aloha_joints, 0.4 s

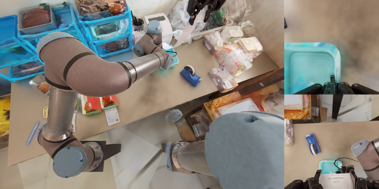R joints 86 -83 65 -71 -90 -21, 530 -212 454, 0 1 -100, -29 96 1, 56. L joints 49 -48 79 -131 -97 -56, 647 -116 41, 6 -20 -98, -26 94 -21, 4. Camera 81 16 777, 37 -1 -93, 0 -100 2
[0.861, -0.831, 1.381, -2.289, -1.691, -0.980, 0.04, 1.494, -1.450, 1.133, -1.240, -1.565, -0.363, 0.64]

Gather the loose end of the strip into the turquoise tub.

[0.863, -0.823, 1.368, -2.284, -1.691, -0.987, 0.36, 1.523, -1.345, 1.088, -1.302, -1.571, -0.327, 0.19]
